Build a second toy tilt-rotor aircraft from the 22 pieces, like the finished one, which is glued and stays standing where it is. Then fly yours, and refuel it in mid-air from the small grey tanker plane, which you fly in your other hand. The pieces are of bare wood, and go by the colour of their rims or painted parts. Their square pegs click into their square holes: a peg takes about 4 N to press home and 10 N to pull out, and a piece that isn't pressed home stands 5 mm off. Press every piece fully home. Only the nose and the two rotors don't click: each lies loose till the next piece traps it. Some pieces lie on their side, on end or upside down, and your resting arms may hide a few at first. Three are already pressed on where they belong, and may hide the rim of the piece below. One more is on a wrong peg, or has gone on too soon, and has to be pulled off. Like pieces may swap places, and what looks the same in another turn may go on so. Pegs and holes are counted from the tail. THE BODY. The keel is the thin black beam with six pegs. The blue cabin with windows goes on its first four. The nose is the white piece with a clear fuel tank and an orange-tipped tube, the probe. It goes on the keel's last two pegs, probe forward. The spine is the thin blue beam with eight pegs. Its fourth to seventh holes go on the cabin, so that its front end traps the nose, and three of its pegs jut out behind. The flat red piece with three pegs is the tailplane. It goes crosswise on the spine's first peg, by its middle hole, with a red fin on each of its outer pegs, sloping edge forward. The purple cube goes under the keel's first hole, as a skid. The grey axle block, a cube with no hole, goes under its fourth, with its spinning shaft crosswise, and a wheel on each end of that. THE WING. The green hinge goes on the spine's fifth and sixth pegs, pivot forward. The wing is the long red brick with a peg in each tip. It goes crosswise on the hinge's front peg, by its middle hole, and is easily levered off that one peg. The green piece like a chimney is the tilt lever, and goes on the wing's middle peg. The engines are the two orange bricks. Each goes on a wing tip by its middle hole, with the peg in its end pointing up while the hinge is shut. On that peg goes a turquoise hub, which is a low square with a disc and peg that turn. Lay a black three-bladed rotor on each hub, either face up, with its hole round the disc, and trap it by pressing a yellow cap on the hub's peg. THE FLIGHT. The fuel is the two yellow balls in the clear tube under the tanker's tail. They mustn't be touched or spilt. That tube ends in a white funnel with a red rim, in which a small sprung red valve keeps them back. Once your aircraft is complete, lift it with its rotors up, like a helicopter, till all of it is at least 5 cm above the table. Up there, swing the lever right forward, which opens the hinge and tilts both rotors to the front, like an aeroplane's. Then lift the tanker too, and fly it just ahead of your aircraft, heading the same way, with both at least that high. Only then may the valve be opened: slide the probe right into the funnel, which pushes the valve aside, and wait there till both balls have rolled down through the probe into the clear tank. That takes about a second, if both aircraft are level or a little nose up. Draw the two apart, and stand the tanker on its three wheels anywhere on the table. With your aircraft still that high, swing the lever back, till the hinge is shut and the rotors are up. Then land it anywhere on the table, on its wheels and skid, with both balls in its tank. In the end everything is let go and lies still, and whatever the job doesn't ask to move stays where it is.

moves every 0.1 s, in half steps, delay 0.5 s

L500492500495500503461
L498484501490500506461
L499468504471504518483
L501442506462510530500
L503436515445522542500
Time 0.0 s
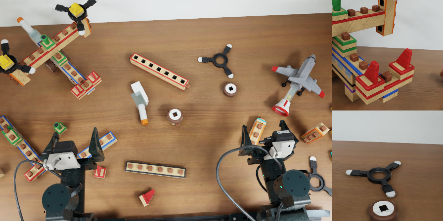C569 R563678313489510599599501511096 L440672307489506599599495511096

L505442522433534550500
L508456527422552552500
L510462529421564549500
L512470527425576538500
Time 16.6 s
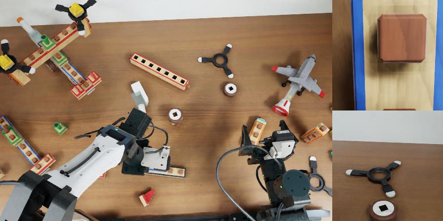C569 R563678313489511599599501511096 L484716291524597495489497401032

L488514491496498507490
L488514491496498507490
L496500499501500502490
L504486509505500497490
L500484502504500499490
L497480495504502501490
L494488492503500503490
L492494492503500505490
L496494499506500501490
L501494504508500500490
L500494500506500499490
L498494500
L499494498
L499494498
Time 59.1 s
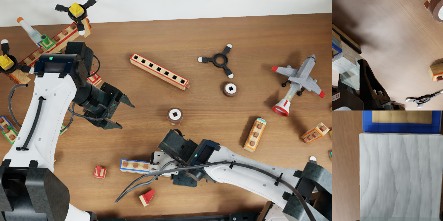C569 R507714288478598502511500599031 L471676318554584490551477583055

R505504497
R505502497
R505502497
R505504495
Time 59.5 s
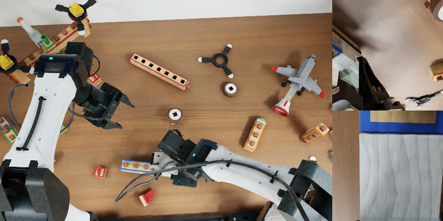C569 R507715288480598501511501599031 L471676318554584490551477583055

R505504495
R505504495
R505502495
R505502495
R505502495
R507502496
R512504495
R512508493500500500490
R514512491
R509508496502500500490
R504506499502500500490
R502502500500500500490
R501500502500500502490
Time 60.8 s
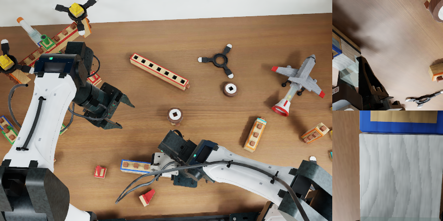C569 R507715287479598501510501599031 L471676318554584490551477583055

R500500502
hold
hold
hold
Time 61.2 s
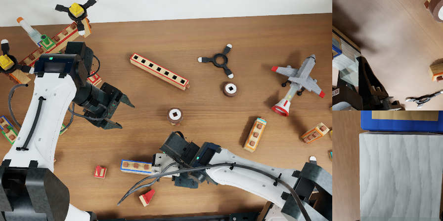C569 R507716287477597503510500599031 L471676318554584490551477583055

hold
hold
R500500502502502500525
R498500501502502500525
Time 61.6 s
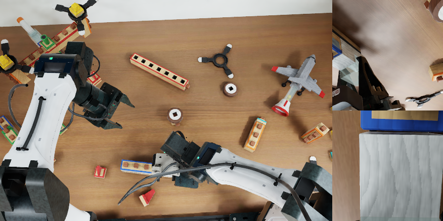C569 R507716287476597502510500599031 L471676318554584490551477583055

R498500501502502500520
R495496505
R495496505
R497496505
R492478508503500505500
R487460513504500507500
R484426517508500510500
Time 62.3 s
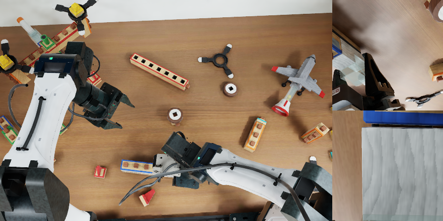C569 R508716287476597502510501599055 L471676318554584490551477583055

R476396523511500515500
R483402519507500512500
R496426509503500505500
R508462500499500498500
R509478498499498498500
R501480504
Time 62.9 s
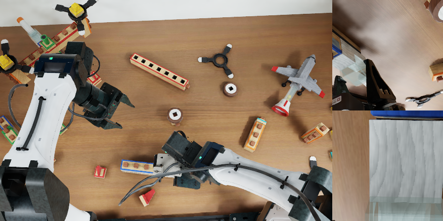C569 R508710287476597502510500599055 L471676318554584490551477583055

R494480509
R491480510
R491480510
R491480510
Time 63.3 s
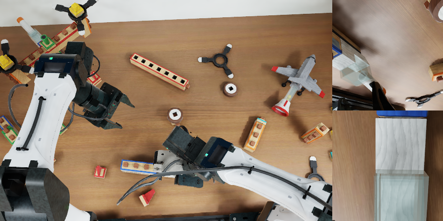C569 R509703286477597501511501599055 L471676318554584490551477583055

R491480510
R492482508
R495488505
R498496501
hold
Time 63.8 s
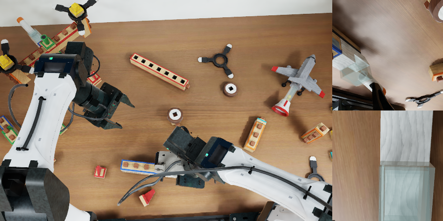C569 R510703286478598501510502599055 L471676318554584490551477583055

hold
hold
R495488503501500502500 L499486504504498499500
R492476508503500505500 L501474506509498498500
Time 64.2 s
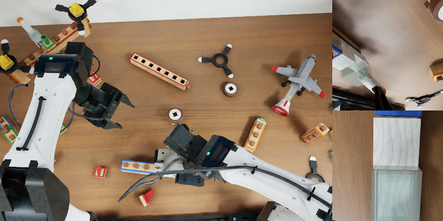C569 R509701287476597502510500600055 L471676318554584490551477583055

R489460510505500505500 L500438510522498495500
R492450508505500505500 L498406516533498491500
R498458501501500502500 L496390518538498488500
R502472499 L493392511536498488500
R508490494499500498500 L483414510529498492500
R510500492497500495500 L474430514526498496500
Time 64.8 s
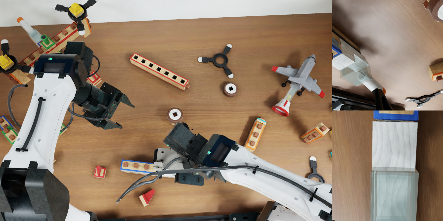C569 R509698288475597503510500600055 L471674318554584492551475582055

R507502496 L444450530528496504500
L418464542530494513500
L386478547531494526500
L365494548530494538500
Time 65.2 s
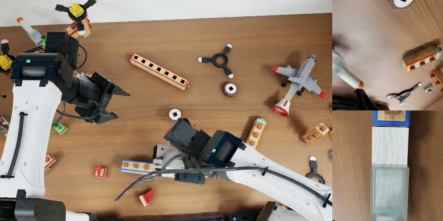C569 R509692288474597503510499600055 L470660320557582508548459578055

L350506543524496547500
L340514541521498552500
L332514532516500555500
L329512521511500556500
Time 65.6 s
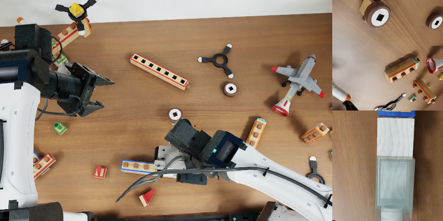C569 R510692287476597502510500600055 L460652325555581523545449573055

L326510506505500557500
L326508496501500558500
L325506484497500557500
L326502471493500556500
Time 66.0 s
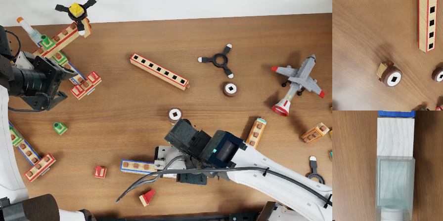C569 R510692287476597502510500600055 L433651331532587538552450569055

L333504459485500554500
L341506452482500551500
L366524450478502542500
L386540451473504535500
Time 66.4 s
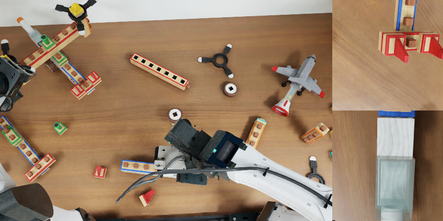C569 R510692287476597502510500600055 L406651330507590542561463570055

L421570461474506525500
L444602466472506514500
L472628471476506507500
L486632472483504504500
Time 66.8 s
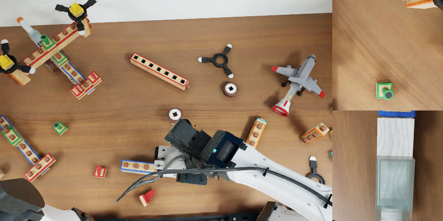C569 R510692287476597502510500600055 L382650322483591538565482574055

L497614477489502504500
L498586481496500507500
L492550490502500511500
L492528492502500511500
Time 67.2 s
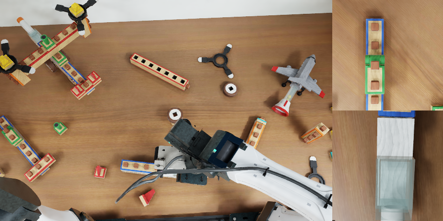C569 R510692287476597502510500600055 L373661318475592530568494573055

L488506497504500509500
L486496499504498509500
L488492497502498509500
L491494494
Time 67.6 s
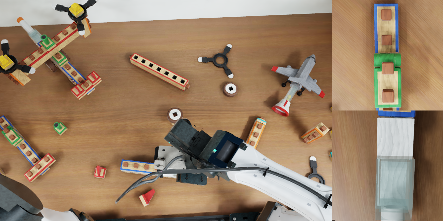C569 R510692287476597502510500600055 L372681317475593527569498572055

L494496492
L493496494
L493496494
L493496494
